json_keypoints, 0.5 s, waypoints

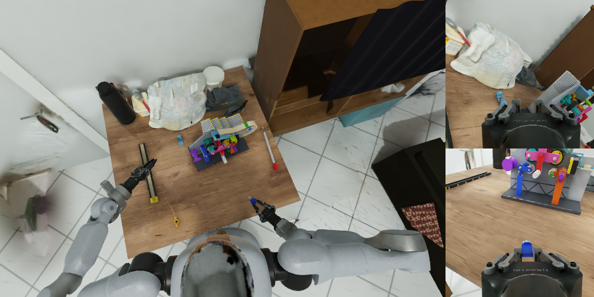R 254 -172 53, 69 51 -50, 63 -77 8, 19. L 461 287 173, 76 -59 -25, -33 -70 64, 24. Camera 78 -21 1264, 36 -2 -93, -8 -100 -1
{"right": {"points": [170.2, -233.9, 113.3, 241.4, -157.4, 51.2, 265.8, -187.2, 54.4]}, "left": {"points": [369.1, 358.6, 203.7, 453.5, 272.1, 187.3, 467.9, 302.5, 159.3]}}

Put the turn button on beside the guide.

{"right": {"points": [332.9, -246.1, 153.3, 430.0, -183.5, 119.4, 440.1, -200.3, 123.2]}, "left": {"points": [368.9, 358.3, 203.9, 453.3, 271.9, 187.3, 467.6, 302.3, 159.5]}}
